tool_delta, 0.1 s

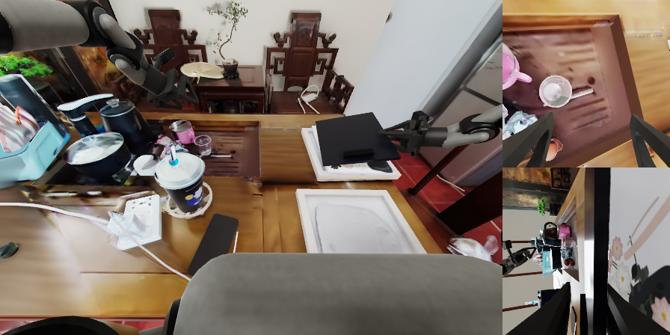R 416 332 459, -83 31 46, 33 94 -4, 29. L -194 252 514, 48 76 44, 88 -40 -27, 70. Base. Camera 432, 0 72 69, 100 0 0

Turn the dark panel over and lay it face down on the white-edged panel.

R504512498499501498503 L506478510515503504504 B500500500
